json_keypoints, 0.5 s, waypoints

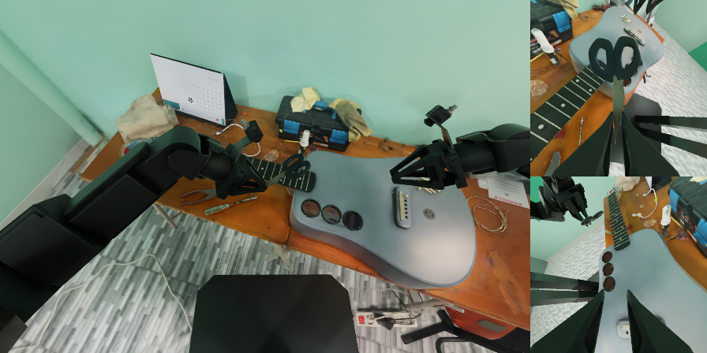R 436 -244 194, 0 80 -59, 75 -39 -53, 33. L 422 38 178, -5 -75 -66, -90 -25 35, 11. Base. Camera 217 28 573, 50 0 -87, 0 -100 0
{"right": {"points": [436.2, -340.5, 265.5, 416.3, -233.6, 208.1, 456.5, -254.5, 180.1]}, "left": {"points": [428.6, 127.4, 257.1, 408.2, 33.8, 183.1, 436.4, 41.6, 172.1]}, "base": [0.0, 0.0, 0.000]}

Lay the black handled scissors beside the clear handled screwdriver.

{"right": {"points": [420.5, -333.4, 284.2, 394.3, -264.7, 186.1, 438.1, -284.6, 173.2]}, "left": {"points": [403.4, 135.8, 251.9, 399.8, 87.3, 141.7, 419.6, 89.9, 141.8]}}
